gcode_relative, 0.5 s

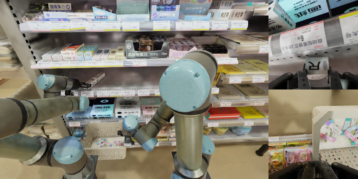R 208 52 566, 41 11 -91, 1 99 12, 4. L 440 323 843, 77 -32 -55, 39 92 0, 37. Camera -329 15 1316, 83 -3 -56, -4 -100 -1

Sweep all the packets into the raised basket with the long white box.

T1 G91 G1 X27.2 Y56.3 Z-81.6 A0.0 B0.0 C0.0 S0.5
T2 G91 G1 X0.0 Y0.0 Z0.0 A0.0 B0.0 C0.0 S0.0
